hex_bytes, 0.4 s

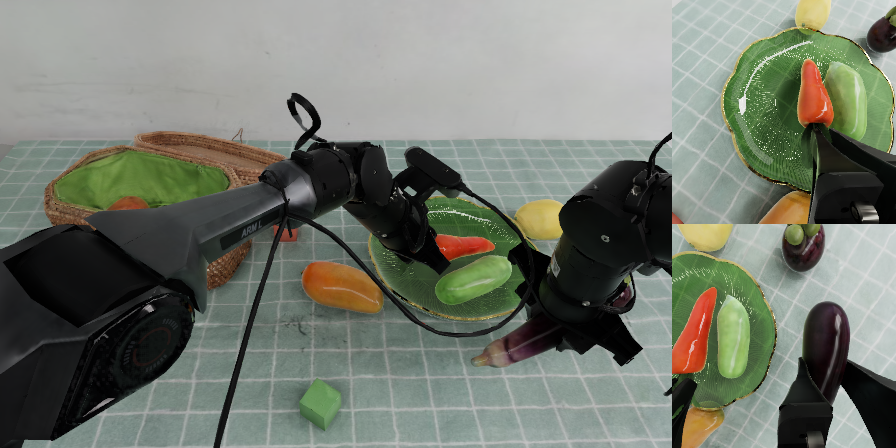R 248 427 299, 17 96 22, 53 10 -84, 38. L 122 442 430, 49 81 31, 54 -1 -84, 10. Camera 517, 1 68 74, 100 -1 0

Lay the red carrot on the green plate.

800800800800800800B617A180185F809790807FFF
